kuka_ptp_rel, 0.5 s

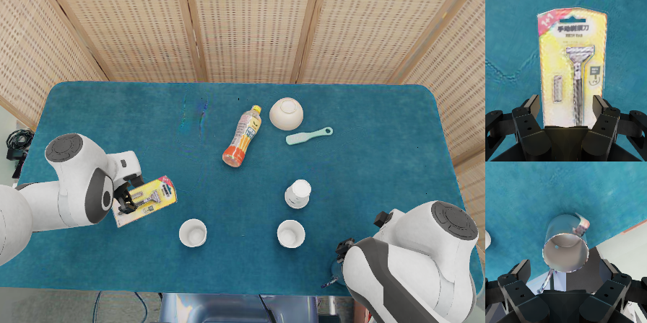R joints -4 -23 -10 -171 0 136 -26, 255 -294 109, -19 12 -97, -53 -85 -1, 85. L joints 16 10 -6 -148 2 157 27, 439 328 54, 0 -1 -100, -89 -46 0, 66. Camera 214 -22 867, 39 3 -92, 4 -100 -1

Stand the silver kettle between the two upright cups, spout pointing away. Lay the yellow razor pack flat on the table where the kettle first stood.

R: PTP_REL {A1 0.00, A2 -0.05, A3 -0.04, A4 0.00, A5 0.00, A6 -0.05, A7 -0.17}
R: GRIP(84.6)
L: PTP_REL {A1 -0.33, A2 -0.15, A3 0.32, A4 -0.06, A5 -0.15, A6 -0.08, A7 0.13}
